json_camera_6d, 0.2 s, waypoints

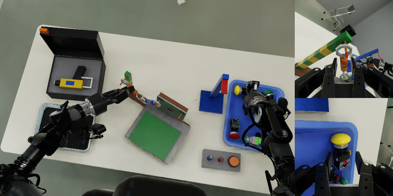R 402 -23 1159, 6 -30 95, 12 -94 -30, 45. L -67 -33 1048, 81 -42 42, 50 8 -86, 33. Camera 1154, 0 -31 -95
{"right": {"position": [0.402, -0.023, 1.159], "rotation": [-0.991, -0.134, 0.023, 0.121, -0.945, -0.305], "gripper": 0.045}, "left": {"position": [-0.067, -0.033, 1.048], "rotation": [-0.324, -0.906, -0.271, 0.497, 0.081, -0.864], "gripper": 0.033}}

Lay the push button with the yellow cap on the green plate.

{"right": {"position": [0.402, -0.023, 1.159], "rotation": [-0.991, -0.134, 0.024, 0.120, -0.945, -0.306], "gripper": 0.046}, "left": {"position": [-0.066, -0.033, 1.049], "rotation": [-0.325, -0.907, -0.269, 0.497, 0.078, -0.864], "gripper": 0.034}}
